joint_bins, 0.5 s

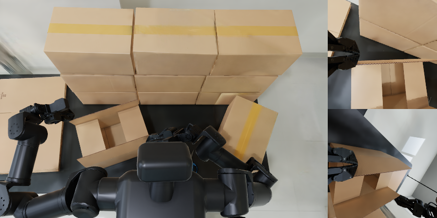R joints -6 -40 42 -135 16 18 57, 251 62 292, -2 80 -60, 86 31 40, 0. L joints 25 62 30 -111 -2 22 -76, 380 451 299, 27 -31 -91, -93 -33 -16, 0. Camera -10 5 1444, 35 -2 -94, 0 -100 2

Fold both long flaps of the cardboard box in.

115 141 133 145 129 126 131 0 147 112 144 105 119 134 124 0
